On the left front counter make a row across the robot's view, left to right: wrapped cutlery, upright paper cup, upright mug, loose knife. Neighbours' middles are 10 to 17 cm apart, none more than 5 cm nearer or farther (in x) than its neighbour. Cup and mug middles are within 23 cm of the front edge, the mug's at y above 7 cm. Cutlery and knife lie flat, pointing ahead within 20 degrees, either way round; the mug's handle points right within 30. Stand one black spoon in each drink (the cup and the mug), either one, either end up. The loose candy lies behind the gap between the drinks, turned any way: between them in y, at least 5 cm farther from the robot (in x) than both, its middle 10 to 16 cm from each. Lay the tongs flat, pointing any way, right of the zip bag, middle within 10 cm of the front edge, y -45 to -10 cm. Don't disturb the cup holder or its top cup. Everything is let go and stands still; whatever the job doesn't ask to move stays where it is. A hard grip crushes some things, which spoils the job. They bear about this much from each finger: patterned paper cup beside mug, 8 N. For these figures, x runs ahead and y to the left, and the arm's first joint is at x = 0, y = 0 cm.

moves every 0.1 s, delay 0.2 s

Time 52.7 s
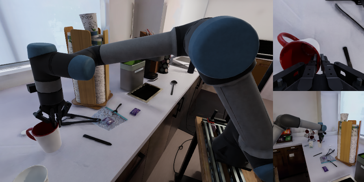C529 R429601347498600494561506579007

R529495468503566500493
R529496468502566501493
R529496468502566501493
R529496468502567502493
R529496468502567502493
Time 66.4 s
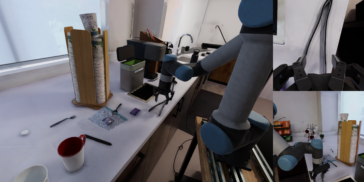C529 R549619430500600500591500458060

R403490448500506500500
R406493450500506500500
R410495452500506500500
R427506464500505500500
R442516476500504500500
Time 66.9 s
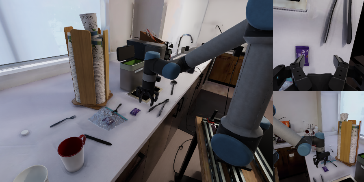C529 R521615415500600500588500453064

R463521489
R479523498
R489518502
R495512503
R497507503
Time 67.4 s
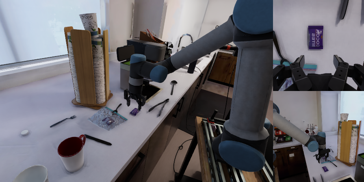C529 R505618409500600500586500449064

R498504502
R499502502
R499501501
hold
hold
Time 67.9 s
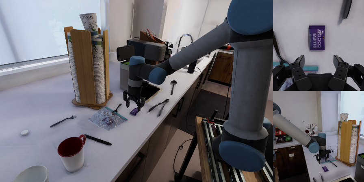C529 R505621409500600500586500449064

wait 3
R504505509
R508511518
R512520526
R515528532
R514531526
R511531518
R508524510
R505516504
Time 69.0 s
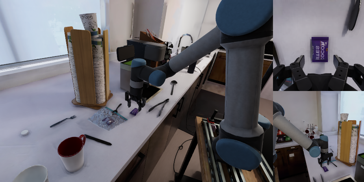C529 R507626417499600500586501449064

R504510501
R503506499
R502504498
R502503498
R502502498
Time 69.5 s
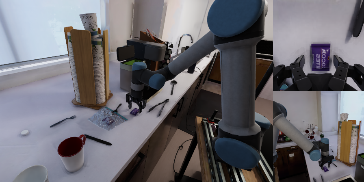C529 R508631419499600500586501449064

R502501498
hold
hold
hold
hold
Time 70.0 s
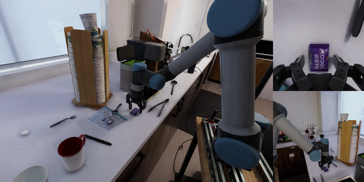C529 R509632418500600500586500449064

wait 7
R499499501500499500460
R499499501500499500460
R499499501500499500460
hold
R499500500500500500466
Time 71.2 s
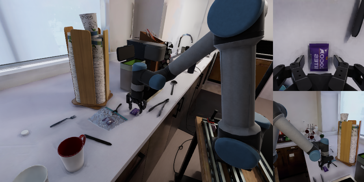C529 R509631418500600500586500450060

R500500500500500500480
R500501500500500500489
R500501500500500500489
R500490500500500500489
R500479500
R496457496
R492438492
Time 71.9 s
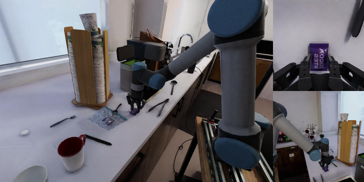C529 R509631419500600500587500450032

R481421480500499500490
R472410470500498500490
R460409456500497500490
R451410446500496500490
R440425434501495500490
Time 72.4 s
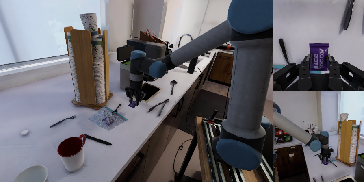C529 R505612415500600500587500451032

R432438426501494500490
R425458419501493500490
R421473414500493500490
R418486412500492500490
R417494410500492500490
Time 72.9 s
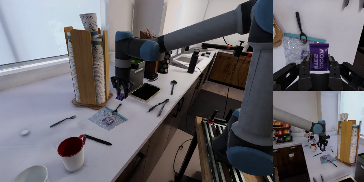C529 R489592398500600500589500455032

R416499409500492500490
R416501409500493500490
R416503408500493500490
R416504408500493500490
R416512409500493499490
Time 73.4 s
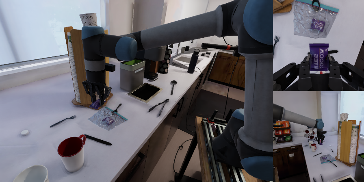C529 R461588370500600500593501463032

R417519410500493499490
R422537415500494499490
R427553420500494499490
R437570430500495500490
R444583438500496500490
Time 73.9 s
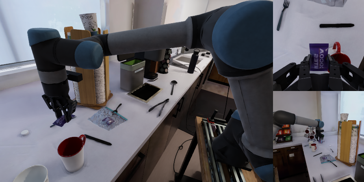C529 R435591344500600500595500470032

R456585451
R466584461
R477574473
R486565483
R492553490
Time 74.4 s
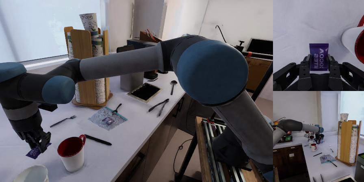C529 R419613327499600500596501473032

R496544494
R499531497
R501522498
R502515498
R502511499
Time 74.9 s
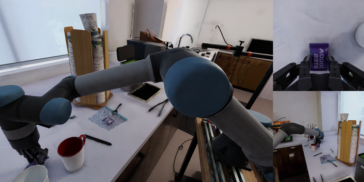C529 R416627324499600500596501474032

R502508499
R502507499
R502504499
R501502499
hold
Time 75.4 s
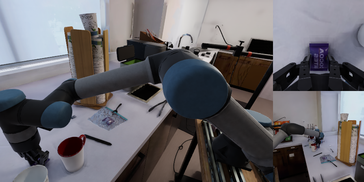C529 R416630324499600500596501474032

hold
hold
hold
R500498501500499500525
R499498501500499500525
R499489500500499500525
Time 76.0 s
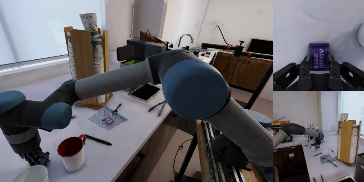C529 R417631323500600500596500474032

R499479500500500500525
R496463511504499500522
R492449522508498500507
R483451548518495499500
R476458571527492498500
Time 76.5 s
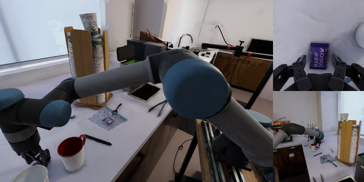C529 R417629323501600500597499474057

R470467590534490496500
R467476602538489495500
R468483603538490494500
R469489600536491493500
R476500587529493494500
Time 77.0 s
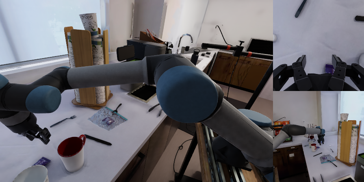C529 R410617344503596528598502483057

R482510574523495495500
R489516555515497497500
R494519539509498498500
R497515525505499499500
R498510515
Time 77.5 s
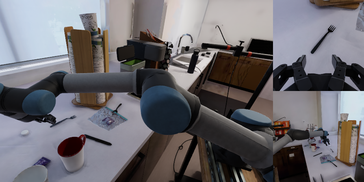C529 R403617369505584555600500491057

R499507508
R500505505
R500503503
R500502502
R500502502
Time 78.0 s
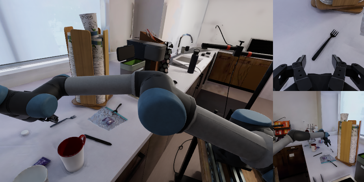C529 R403619373505582557600500491057

R500502501
hold
hold
hold
hold
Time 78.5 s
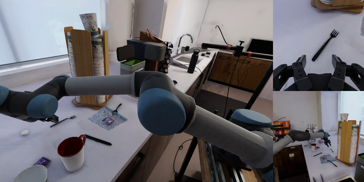C529 R403620374505582557600500491057

hold
R501504507500499500491
R502510515500498500491
R503519522500498500491
R504525528500497500490
R503524524500498501495
R502521519
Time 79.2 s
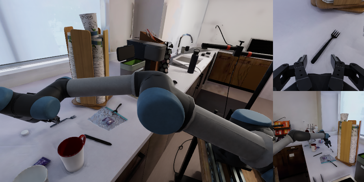C529 R403624377505582557600499492050

R501513512
R500507507
R500503504
hold
hold
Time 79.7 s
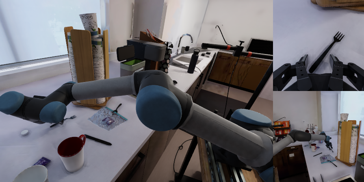C529 R404630382503582558600500494047

hold
hold
R500499499499500500460
R500498499500500500460
R500498499500500500460
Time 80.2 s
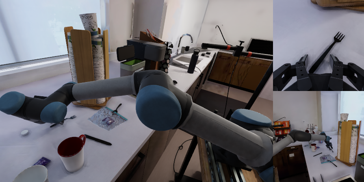C529 R404630382503582558600500494047

R500498500
R500498500500500500460
R499497500500500500474
R498496499500500500488
R498498499500500500491
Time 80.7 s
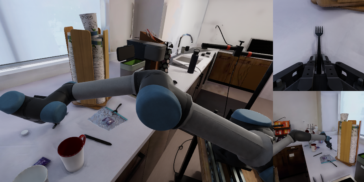C529 R404630382503582557600500494010

R498498499500500500491
R498499499500500500491
hold
hold
hold
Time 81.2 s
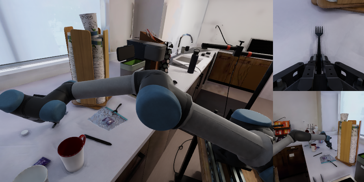C529 R404629382503582557600500494009

hold
hold
hold
R500490500
R500479500
